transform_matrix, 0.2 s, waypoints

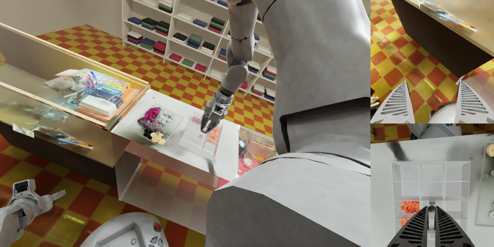R 371 -485 55, 0 0 -100, 77 64 0, 15. L 438 223 -246, 49 0 -87, -2 -100 -1, 119. Base. Head -34 51. Camera 59 -12 586, 50 -52 -70, -48 -83 27
right matrix: -0.635 0.772 -0.001 0.371 0.772 0.635 -0.001 -0.485 0.000 -0.002 -1.000 0.055; gripper: 0.015
left matrix: 0.872 -0.016 0.489 0.438 -0.017 -1.000 -0.002 0.223 0.489 -0.006 -0.872 -0.246; gripper: 0.119
base: 0.000 0.000 0.000
head: -0.589 0.899

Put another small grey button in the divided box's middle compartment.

right matrix: -0.635 0.772 -0.005 0.369 0.772 0.635 -0.002 -0.486 0.002 -0.005 -1.000 0.049; gripper: 0.011
left matrix: 0.873 -0.016 0.488 0.438 -0.017 -1.000 -0.002 0.223 0.488 -0.006 -0.873 -0.247
base: 0.000 0.000 0.001
head: -0.586 0.896
